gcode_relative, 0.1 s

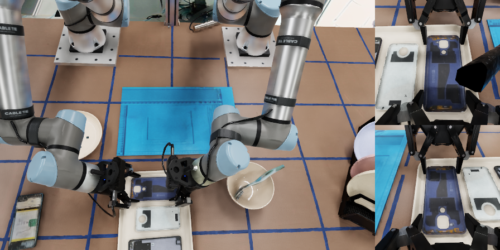R 655 -114 12, -1 64 -76, 100 1 0, 76. L 654 -4 13, 0 -47 -88, -100 -1 0, 76. Camera 853 -12 814, -48 7 -88, 4 100 7

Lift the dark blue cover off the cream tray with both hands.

T1 G91 G1 X-0.3 Y0.1 Z14.2 A0.0 B0.0 C0.0 S36.0
T2 G91 G1 X-0.3 Y0.1 Z14.0 A0.0 B0.0 C0.0 S36.4
